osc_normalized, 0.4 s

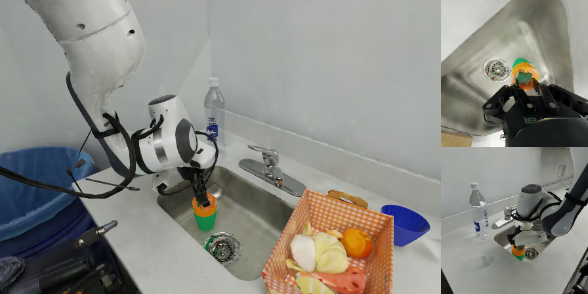R 531 99 121, 23 -8 -97, 52 85 5, 40. Camera 193 -345 614, 60 64 -49, 72 -69 -3

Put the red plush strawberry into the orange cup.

[-0.002, 0.000, -0.001, 0.006, -0.003, 0.005, -0.17]
